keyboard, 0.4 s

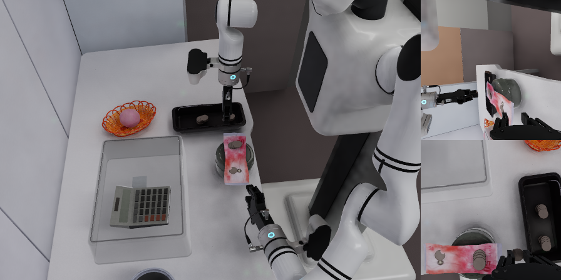R 46 727 711, 0 100 0, 0 0 100, 22. L 100 756 466, -21 33 92, -1 94 -34, 30. Camera 855, 0 76 65, 100 0 0

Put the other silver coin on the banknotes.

R> d1 r1 s3 x4 L> x1
